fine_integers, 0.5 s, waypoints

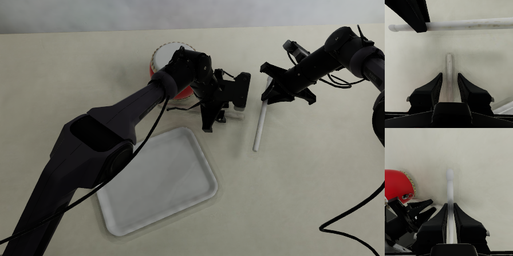R 461 -179 49, 3 51 -86, -23 -84 -50, 12. L 431 -64 18, 6 -38 -92, -97 19 -15, 35. Camera 17 6 706, 47 1 -88, 2 -100 0
46123,-17950,4885,-25938,3098,490,1204,43138,-6377,1826,18107,-22664,5126,3521

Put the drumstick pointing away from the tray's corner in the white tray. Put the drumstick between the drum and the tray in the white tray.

46121,-17941,4884,-25928,3112,486,0,43141,-6292,220,18160,-22663,5278,3617
